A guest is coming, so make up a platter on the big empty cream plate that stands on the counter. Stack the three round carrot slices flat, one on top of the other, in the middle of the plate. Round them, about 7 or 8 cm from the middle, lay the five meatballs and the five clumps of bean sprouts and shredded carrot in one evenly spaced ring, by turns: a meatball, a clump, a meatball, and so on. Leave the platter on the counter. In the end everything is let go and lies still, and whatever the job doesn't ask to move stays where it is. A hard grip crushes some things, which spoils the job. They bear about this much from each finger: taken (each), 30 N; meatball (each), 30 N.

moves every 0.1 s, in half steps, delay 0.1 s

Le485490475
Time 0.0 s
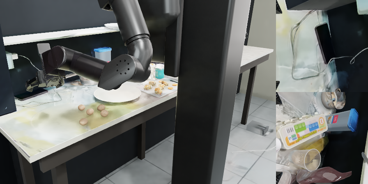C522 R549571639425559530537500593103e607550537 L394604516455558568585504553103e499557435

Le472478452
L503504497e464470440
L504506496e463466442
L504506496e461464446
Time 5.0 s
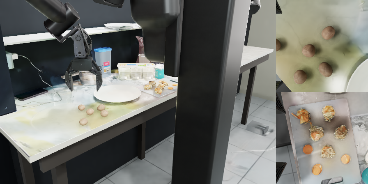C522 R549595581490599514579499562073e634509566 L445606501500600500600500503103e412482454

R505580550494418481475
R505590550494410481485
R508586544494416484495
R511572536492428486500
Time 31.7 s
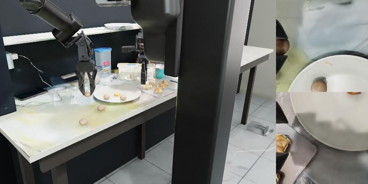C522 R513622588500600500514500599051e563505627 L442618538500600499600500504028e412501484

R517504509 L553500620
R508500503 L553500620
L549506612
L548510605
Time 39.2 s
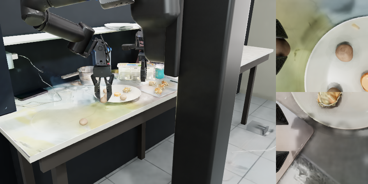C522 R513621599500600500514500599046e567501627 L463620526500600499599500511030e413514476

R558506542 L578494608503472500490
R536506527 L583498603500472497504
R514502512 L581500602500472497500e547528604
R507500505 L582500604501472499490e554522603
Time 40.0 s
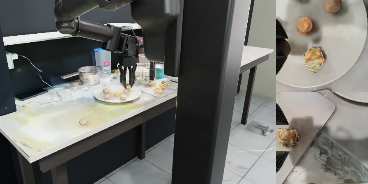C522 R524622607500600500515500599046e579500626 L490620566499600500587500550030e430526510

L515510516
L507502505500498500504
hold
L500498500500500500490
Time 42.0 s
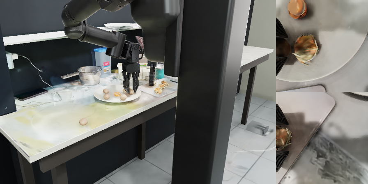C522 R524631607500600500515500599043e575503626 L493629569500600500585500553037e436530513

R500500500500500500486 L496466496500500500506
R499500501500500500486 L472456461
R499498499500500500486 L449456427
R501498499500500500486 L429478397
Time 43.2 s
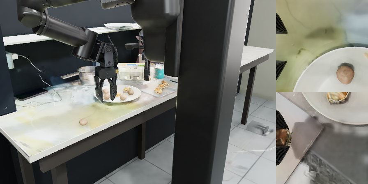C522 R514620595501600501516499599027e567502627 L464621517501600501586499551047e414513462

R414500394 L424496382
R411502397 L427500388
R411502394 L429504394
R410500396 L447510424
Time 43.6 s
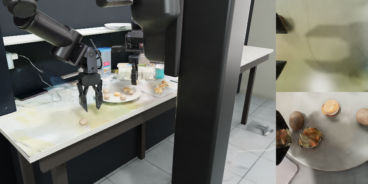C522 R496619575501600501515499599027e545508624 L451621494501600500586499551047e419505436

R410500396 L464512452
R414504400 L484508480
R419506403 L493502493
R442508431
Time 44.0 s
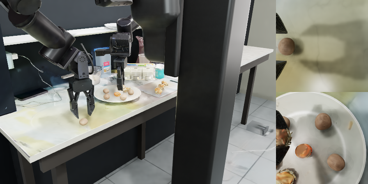C522 R478620555500600501515499599027e525514614 L445623485500600500585500553047e425502426

R461510454
R482508481
R495502491
hold
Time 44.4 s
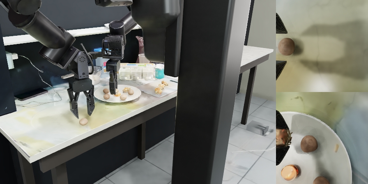C522 R472621547500600500514500599027e517517607 L445623485500600500585500553047e425502426

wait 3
R499512499 L499508501
R499524499 L499516501
R501538499 L501524499
R504544499e508536488 L504528496
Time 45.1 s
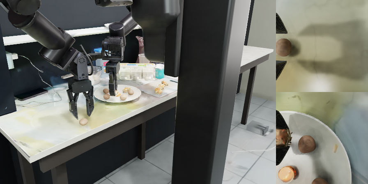C522 R471624547500600500515500599027e517519606 L444625486500600501585500553047e424503427

R504534499e513534491 L504522496
R504520496 L504514496
R500508500 L503508497
L503504497
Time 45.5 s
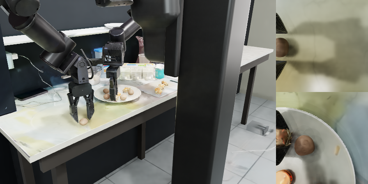C522 R472630547500600500514500599027e518524604 L444628486500600500585500553047e423504430

L503502497
hold
hold
hold
hold
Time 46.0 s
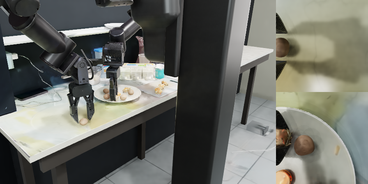C522 R472630547500600500514500599027e518524604 L445629485500600500585500553047e423504430

hold
R500500500500500500514 L500506500500500500493
R500500500500500500514 L500510500500500500493
R500484500500500500511 L501508499500500500486
R500466500 L501504499500500500486
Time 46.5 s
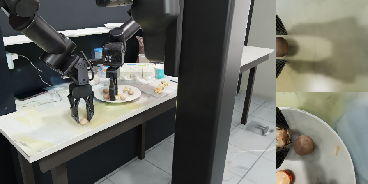C522 R472630547500600500514500599037e519523605 L445630485500600500585500553041e422504430

R530452524499496501500e538488538 L500502500500500500486
R560448545499490501500e565478559 L499502499500500500488
R589468565500488500500 L499484499500500500492
R598486571500486500500 L500466500499500501493
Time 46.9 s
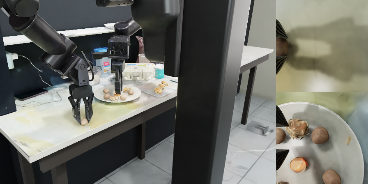C522 R480622553500600500509500600040e527520612 L445630485500600500585500553029e422504431

R610498575500486497500 L504440534501498501493
R612500574501484499500 L512424563503496500493
R612500574501484499500 L521448603504494502490
R613498573500486497500 L530480627503494503490
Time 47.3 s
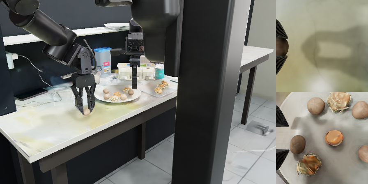C522 R501621567499600500497500600040e547514623 L447619492500600499583500556029e422503432

R609498574499486499500 L543496632500496500504
R610498573500486500500 L546500629501496499500
R605500569501488499500 L546500629501496499490
R601502562500488497500e604462492 L546500629500494500490
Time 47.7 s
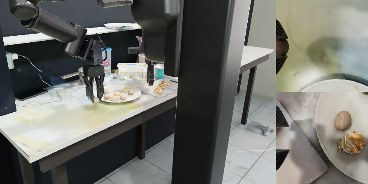C522 R522621583499600500485500599040e569507626 L454618518500600500579500561029e413508458

R570506544500492497500 L545500632501494501504
R546508526500496500500 L548500632503494500500e517522637
R519504509 L550498631501494499490e527516630
R511500500 L544496633501494501490
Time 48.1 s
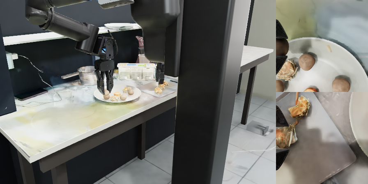C522 R535623591500600500480500598040e583502625 L463618543500600499575500566029e415514484

L542496635501494501504
L547498631501494499500
L546500626501492499490
L545504619500492500490
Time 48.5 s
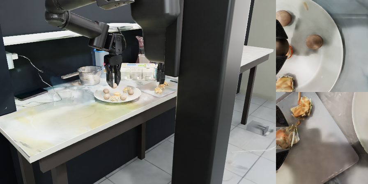C522 R535623591500600500480500598040e584502625 L471618569500600500571500570029e423517506

L535508585500496500504
L525508553501498499500
L510506523500498500490e518518511
L505500509e507514499
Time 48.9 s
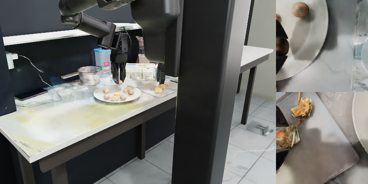C522 R535622591500600500480500598040e584502625 L476620584499600500569500572029e433520518

L506500500500498497504
hold
L500500500500500500490
hold
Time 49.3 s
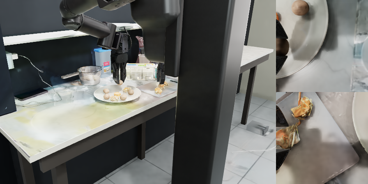C522 R535622591500600500480500598040e584502625 L476620585500600500568500573029e434521518

L501498501500500500504
hold
L500500500500500500490
hold
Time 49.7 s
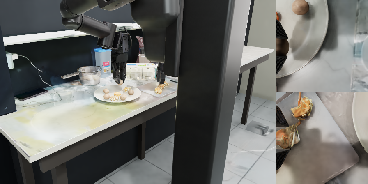C522 R535622591500600500480500598040e584502625 L477620585500600500568500573029e434521518

L500500500500500500504
R500500500500500500512 L500514500
R500500500500500500512 L499526501500500500490
R500512497500500500509 L501540499
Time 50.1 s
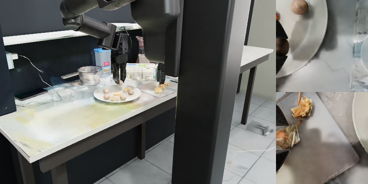C522 R535622591500600500480500598045e584502625 L476621585500600500568500573029e434522518

R500524497 L503544497500500500504
R501536499 L504534496
R501542499 L503522497500500500490e512526492
R503532497 L503510500e507524490
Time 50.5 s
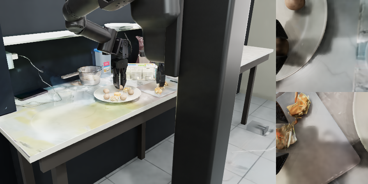C522 R535627591499600500480500598051e582504625 L476628585499600500568500573029e437525518

R503520497 L504506496499500499504
R501508499
R500504500 L500500500500500500490
hold
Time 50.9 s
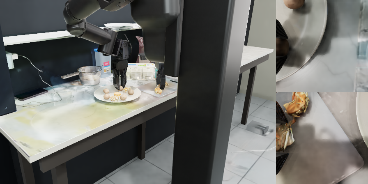C522 R535631591500600500480500598051e580506625 L477629585500600500569500573029e437528517

L500500500500500500504
R499502499500500500493 L500500500500500500514
R499502499500500500493 L500500500500500500514
R499500501501500499486 L497482497500500500511
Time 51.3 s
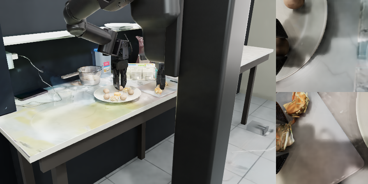C522 R535631590500600500480500598048e580506625 L477629585500600500569500573035e437527517

R499500501501500499486 L495464491
R497500500500500500486 L464450457
R499498501500500500486 L435446424
R499498501500500500486 L411456400
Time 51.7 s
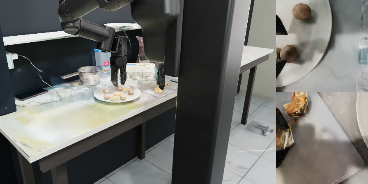C522 R535631590500600500480500598032e580506625 L474622578500600500569500572042e431524511

R499500501500500500486 L410462396
R500480500500500500493 L409470386
R500462500500500500493 L409472386
R456446497500502500493 L409476386
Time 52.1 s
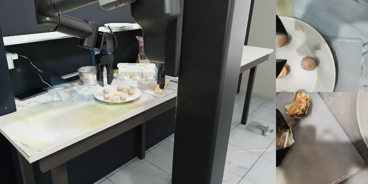C522 R536629590501600500480500598031e579505625 L457615557500600500569500572042e417517489

R415438494 L409478386
R371460493503496506490 L409480383e484442373
R359488491501496504490 L409480386e498442377
R356498485 L408478391
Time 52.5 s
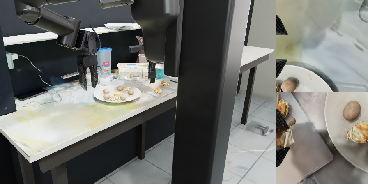C522 R519620588501600499481501598031e567503627 L441611534500600500570500572042e412508463

R353500488 L412480393
R355500487 L435486421
R358498484 L457490450
R363500484 L480494478
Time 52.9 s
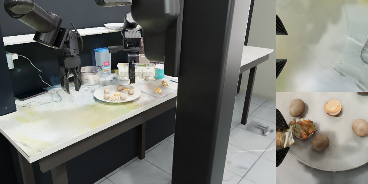C522 R490620585501600499480501598031e540505623 L426608515500600500569500572042e415501444

R368504486 L490498493
R404508490
R438510492
R476508498
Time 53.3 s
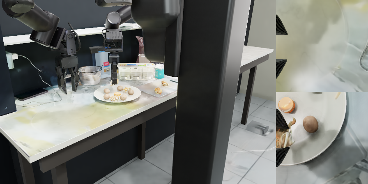C522 R468621582500600499480501598031e522506614 L425607514499600500569500573042e416501442

R492502497
hold
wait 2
R500514497
R500526497
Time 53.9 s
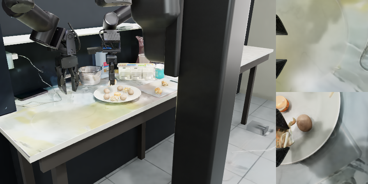C522 R465622582500600500480500598031e519507612 L425607514500600500569500573042e416501442

R503538497
R506544500
R506532500
R504520499
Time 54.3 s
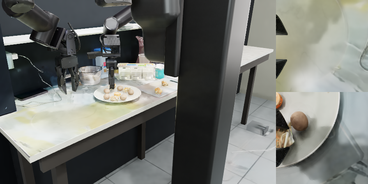C522 R465628582500600499480501598031e518510611 L425607514500600500569500573042e416501442

R501510499e503516497
R503504500e504512499
hold
hold
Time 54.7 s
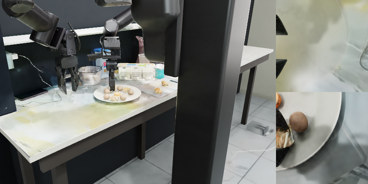C522 R466630581500600499479501598031e518513610 L425607514500600500569500573042e416501442

R501502504
R501502504
hold
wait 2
R500500500500500500521
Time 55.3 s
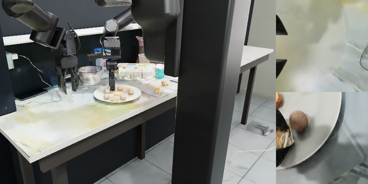C522 R466630582500600499480501598031e519513610 L424607514500600500569500573042e416501442

R500498500500500500521
R501482499500500500517
R503466500500500500507
R537454496
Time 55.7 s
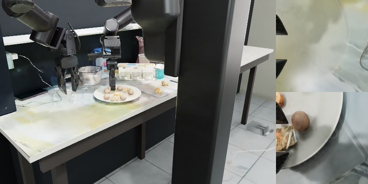C522 R466628582501600499480501598050e520512611 L424607514500600500569500573042e416501442

R572450493
R608468488
R620486485
R634500483
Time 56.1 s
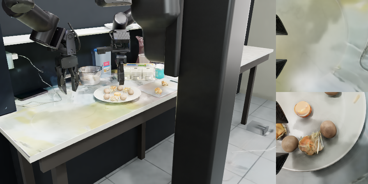C522 R481621581499600500480500598051e533508620 L424607514500600500569500573042e416501442

R637502480
R637502480
R635500479
R628504480
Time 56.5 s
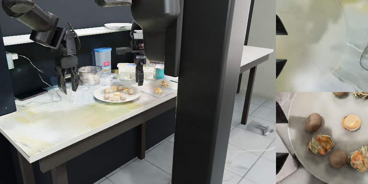C522 R508621579499600500480499598051e554509625 L424607514500600500569500573042e416501442

R621506481
R590508485
R561510487
R527506491
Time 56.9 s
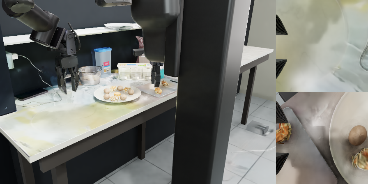C522 R528622577500600500480500598051e571509626 L424607514500600500569500573042e416501442

R512502492
R502500496
R502500496
R502500496
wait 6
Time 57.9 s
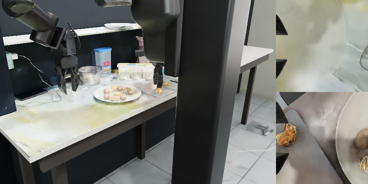C522 R530623576500600500480500598051e573510625 L424607514500600500569500573042e416501442

R500512494
R500524492
R503534494
R503540500
R503530500
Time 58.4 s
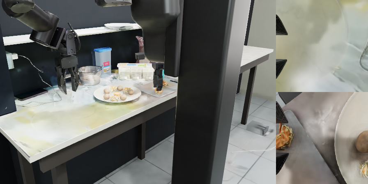C522 R530628575500600499480501598051e572512625 L424607514500600500569500573042e416501442

R503518500
R501508501
R500504503
hold
